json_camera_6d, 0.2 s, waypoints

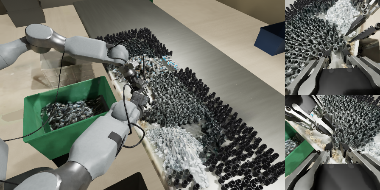R 19 85 877, 28 10 95, 90 31 -30, 26. L 27 54 928, 47 85 24, -68 52 -51, 26. Camera 765, 0 -70 -72
{"right": {"position": [0.019, 0.085, 0.877], "rotation": [0.323, -0.946, 0.006, 0.903, 0.306, -0.300], "gripper": 0.026}, "left": {"position": [0.027, 0.054, 0.928], "rotation": [0.555, -0.080, -0.828, -0.684, 0.524, -0.508], "gripper": 0.026}}

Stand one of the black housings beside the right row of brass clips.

{"right": {"position": [0.018, 0.086, 0.877], "rotation": [0.329, -0.944, 0.001, 0.902, 0.314, -0.296], "gripper": 0.026}, "left": {"position": [0.029, 0.059, 0.926], "rotation": [0.532, -0.062, -0.844, -0.714, 0.503, -0.487], "gripper": 0.026}}
